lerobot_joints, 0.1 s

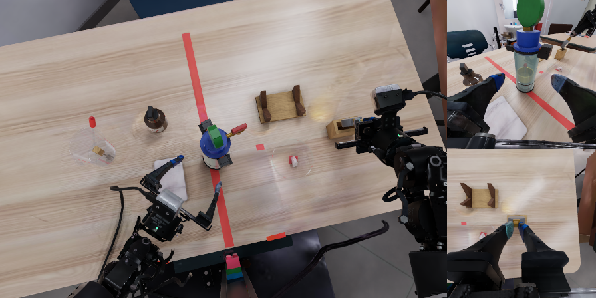R joints -13 30 15 95 30 7 -49, 283 -302 119, 59 -4 -80, -4 -100 2, 9. L joints -9 -30 66 58 -29 -3 -50, 257 37 94, 69 -72 -6, -72 -69 -1, 88. Camera 148 15 779, 21 -5 -98, -21 -98 1
{"right_j1.pos": -13.5, "right_j2.pos": 30.4, "right_j3.pos": 14.7, "right_j4.pos": 94.8, "right_j5.pos": 29.8, "right_j6.pos": 6.7, "right_j7.pos": -49.2, "right_grip.pos": 9, "left_j1.pos": -9.3, "left_j2.pos": -30.2, "left_j3.pos": 66.1, "left_j4.pos": 57.7, "left_j5.pos": -28.6, "left_j6.pos": -2.5, "left_j7.pos": -49.7, "left_grip.pos": 94}

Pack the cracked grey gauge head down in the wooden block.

{"right_j1.pos": -14.2, "right_j2.pos": 30.1, "right_j3.pos": 14.7, "right_j4.pos": 94.6, "right_j5.pos": 29.6, "right_j6.pos": 6.5, "right_j7.pos": -48.7, "right_grip.pos": 0, "left_j1.pos": -9.3, "left_j2.pos": -30.2, "left_j3.pos": 66.1, "left_j4.pos": 57.7, "left_j5.pos": -28.6, "left_j6.pos": -2.5, "left_j7.pos": -49.7, "left_grip.pos": 94}
